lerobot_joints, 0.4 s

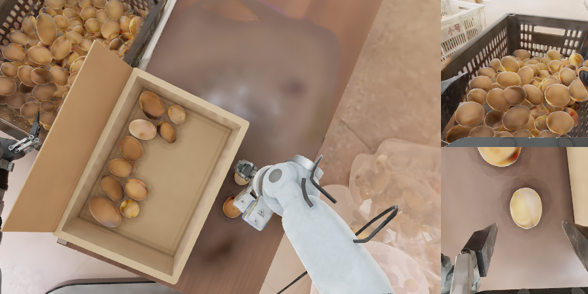R joints -102 -56 27 109 11 20 -24, 380 -340 79, 3 5 -100, 60 79 6, 67. L joints 77 -78 -31 -114 -11 24 6, 543 207 103, 95 -16 -27, -16 -99 0, 101. Camera 437 -155 1000, 2 -12 -99, 0 -99 12
{"right_j1.pos": -102.2, "right_j2.pos": -56.2, "right_j3.pos": 26.8, "right_j4.pos": 109.4, "right_j5.pos": 10.9, "right_j6.pos": 19.6, "right_j7.pos": -23.8, "right_grip.pos": 66, "left_j1.pos": 77.3, "left_j2.pos": -77.5, "left_j3.pos": -31.2, "left_j4.pos": -114.5, "left_j5.pos": -10.6, "left_j6.pos": 24.3, "left_j7.pos": 5.6, "left_grip.pos": 100}

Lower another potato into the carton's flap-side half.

{"right_j1.pos": -104.9, "right_j2.pos": -56.3, "right_j3.pos": 27.6, "right_j4.pos": 108.9, "right_j5.pos": 8.0, "right_j6.pos": 19.0, "right_j7.pos": -22.4, "right_grip.pos": 67, "left_j1.pos": 77.3, "left_j2.pos": -77.5, "left_j3.pos": -31.2, "left_j4.pos": -114.5, "left_j5.pos": -10.6, "left_j6.pos": 24.3, "left_j7.pos": 5.6, "left_grip.pos": 100}
